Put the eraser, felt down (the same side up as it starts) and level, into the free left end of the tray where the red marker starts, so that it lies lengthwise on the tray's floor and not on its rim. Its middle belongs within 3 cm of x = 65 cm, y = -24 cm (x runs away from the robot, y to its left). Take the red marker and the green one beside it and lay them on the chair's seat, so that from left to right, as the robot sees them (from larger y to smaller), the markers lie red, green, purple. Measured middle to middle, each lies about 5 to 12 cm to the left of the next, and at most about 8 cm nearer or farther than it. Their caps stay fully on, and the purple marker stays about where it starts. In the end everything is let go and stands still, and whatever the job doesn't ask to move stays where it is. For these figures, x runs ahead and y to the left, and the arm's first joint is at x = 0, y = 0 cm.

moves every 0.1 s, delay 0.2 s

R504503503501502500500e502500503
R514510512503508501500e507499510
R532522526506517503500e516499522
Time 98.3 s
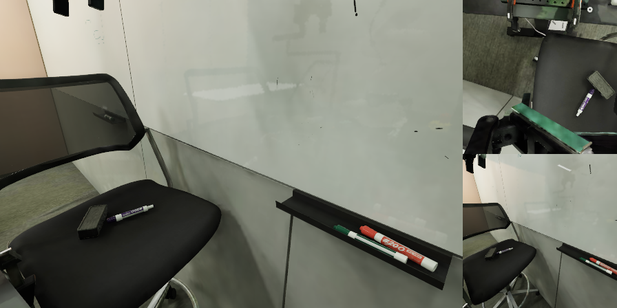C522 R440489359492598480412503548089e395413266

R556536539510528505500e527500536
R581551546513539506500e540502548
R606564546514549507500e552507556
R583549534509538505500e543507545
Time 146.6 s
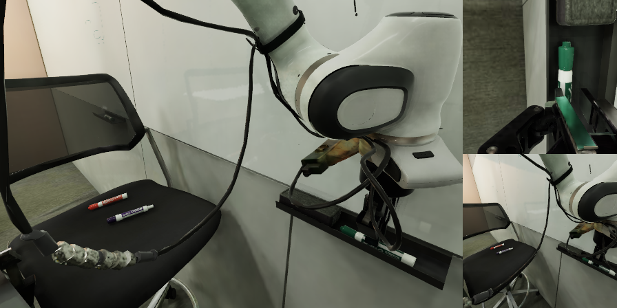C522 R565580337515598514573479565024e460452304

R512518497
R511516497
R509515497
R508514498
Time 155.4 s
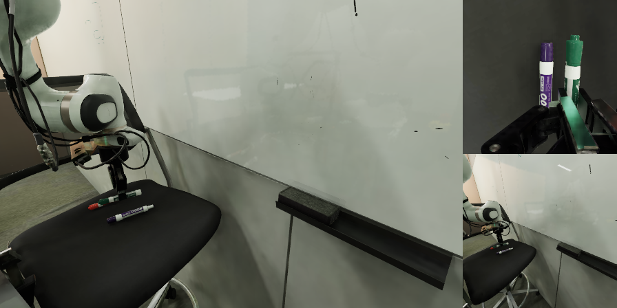C522 R415605412499600500446500584017e408451338

R494513518
R494511518
R495506517
R496504516
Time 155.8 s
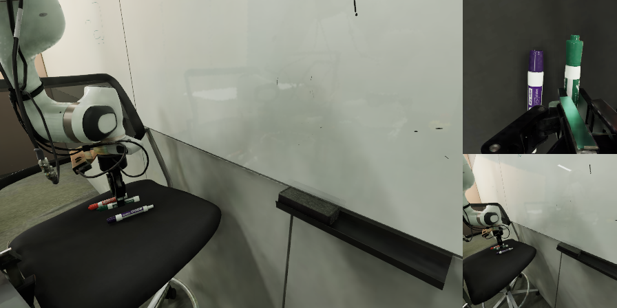C522 R413612414499600499445501584017e407457341

R497502515
R497502515
R497502514
R497502515
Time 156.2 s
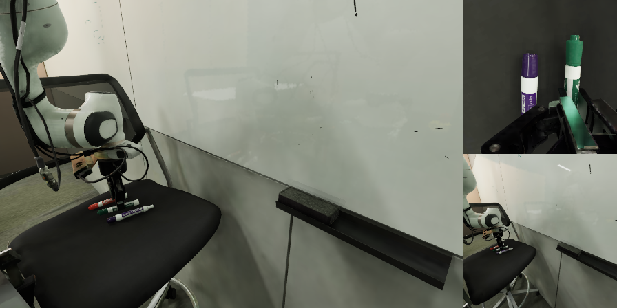C522 R412615415499600498445501584017e407460343

R497502514
R497501514
R497501512
R498501512
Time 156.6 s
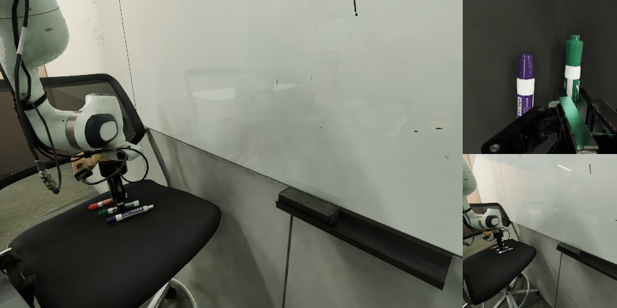C522 R412616415499600498445501584017e407461343

R498500511
R498500511
R498499511
R498499510
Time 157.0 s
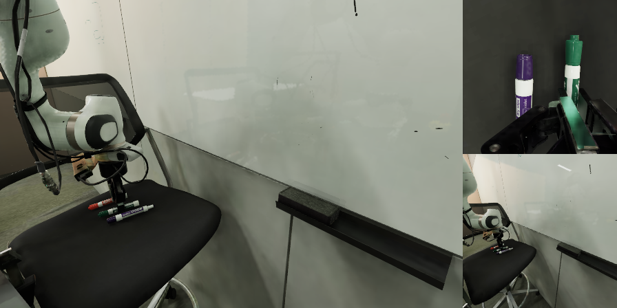C522 R411616416499600499445501584017e407462344

R499499507
R499499504
R500499502
hold
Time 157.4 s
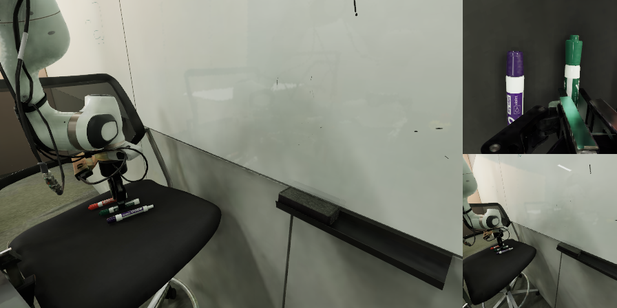C522 R411616418500600500446500584017e407463344

hold
R500498499
R501498498
R501498498
R500498498
R500498498
R500498498
R500498498
R500498498
R500498498
R500498498
R500498498
R500498498
R500498498
R500498498500499500515
R500498498500499500515
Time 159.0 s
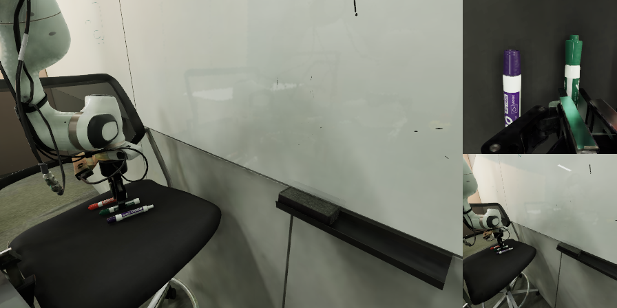C522 R411616419500600500446500584017e407463344

R500498498500499500515
R500499499500499500508
hold
hold
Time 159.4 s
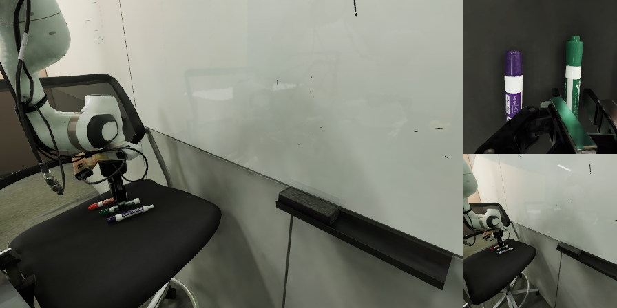C522 R411616418500600500445500584032e407463344

hold
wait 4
R501488501
R501477501
R500463499500500500540
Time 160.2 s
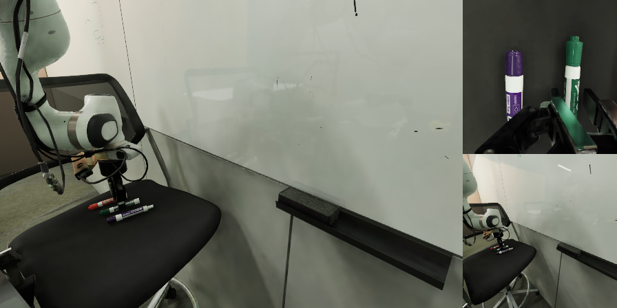C522 R411616418500600500445500584032e407461343

R499453496499500500540
R497448493499500500540
R496447490498500500540
R495448488498500500537
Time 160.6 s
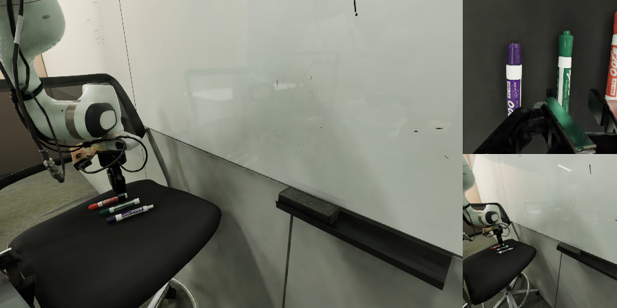C522 R411603420500600501445499583056e406454339

R494449487498501500528
R494452487499501500519
R493454487499501500511
R494468489
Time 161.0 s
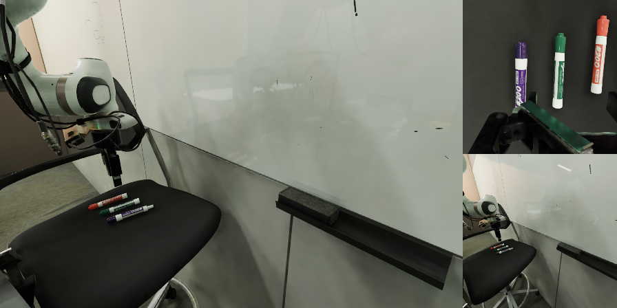C522 R410589418500600501444500583087e406444333

R495481492
R497493495
R497500497
R497502499
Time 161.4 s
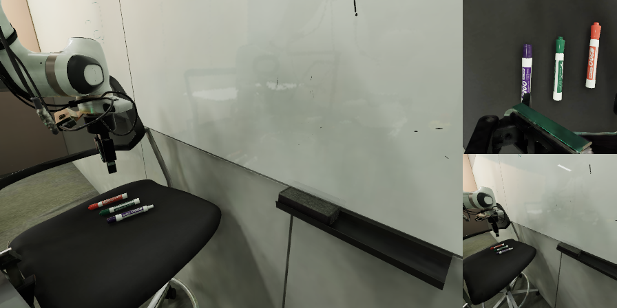C522 R409582416500600500444500583088e405439328

R498501500
R498500502
R498500502
R498500502
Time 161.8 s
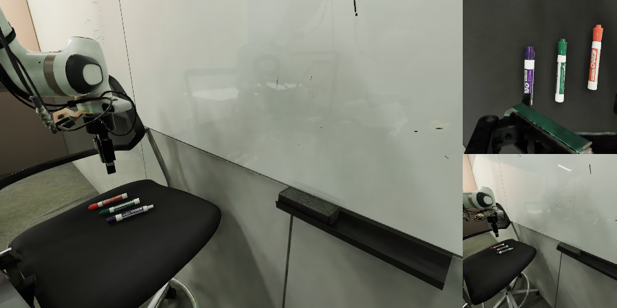C522 R409582415500600500444500583088e405438328

R499500502
R500500503
R502500503
R502500503
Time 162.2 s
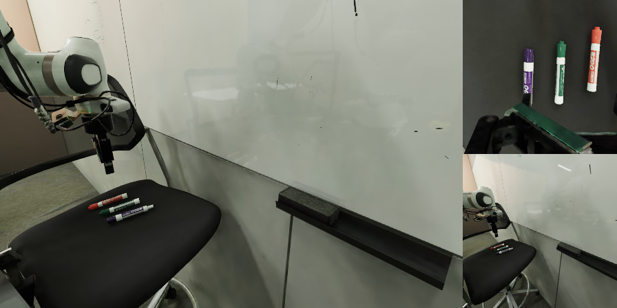C522 R408582415500600500445500583088e405438328

R502500502
hold
hold
hold
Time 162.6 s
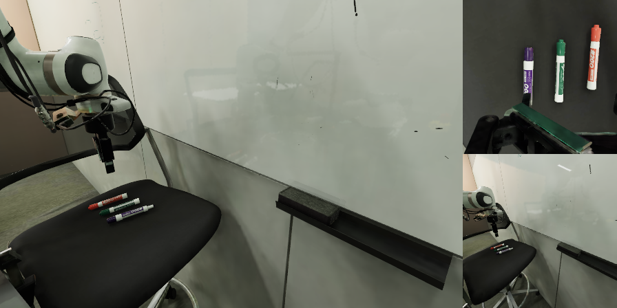C522 R409582415500600500445500584088e404438328

hold
hold
hold
hold
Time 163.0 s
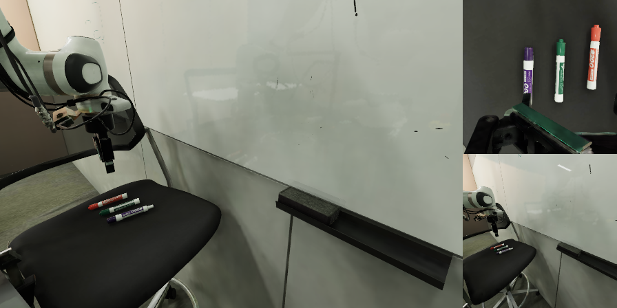C522 R409582415500600500445500584088e404438328

hold
hold
hold
hold
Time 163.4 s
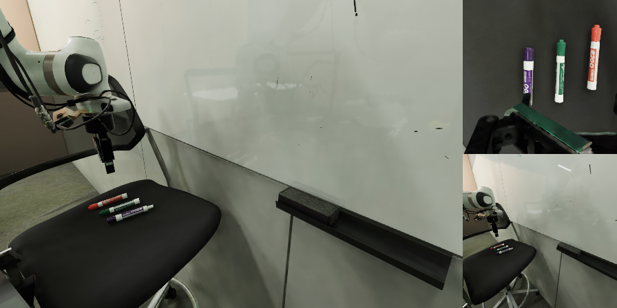C522 R409582415500600499445500584088e404438328

hold
hold
hold
hold
